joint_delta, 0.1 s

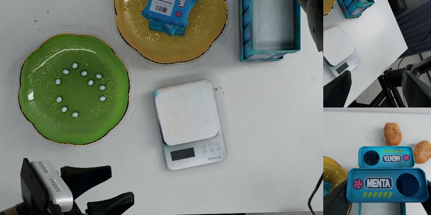R joints 9 112 -102 -9 45 11, 532 -238 214, 63 -2 -78, 2 -100 4, 80. L joints -22 57 -48 -58 54 19, 176 57 289, 23 -83 -51, -43 -56 71, 63. Camera 288 -29 805, 0 2 -100, -4 -100 -2

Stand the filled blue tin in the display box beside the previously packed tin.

R499499513502479506493 L500500500500500500501
